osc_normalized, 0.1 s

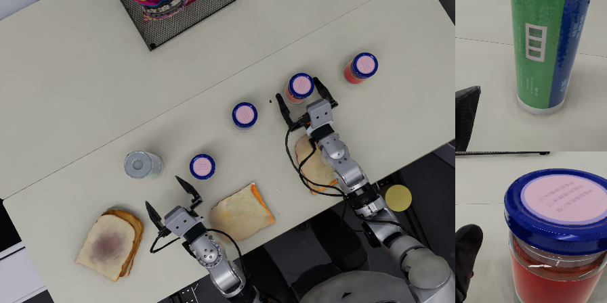R 437 -147 51, 97 -1 -23, -1 -100 1, 83. L 364 238 90, 94 23 -23, 24 -97 1, 83. Camera 339 91 986, 5 -2 -100, -45 -90 0

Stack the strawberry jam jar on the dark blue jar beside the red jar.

[-0.003, -0.003, -0.001, 0.000, 0.000, 0.000, -0.99, 0.000, 0.004, 0.000, 0.000, 0.000, 0.000, -1.00]
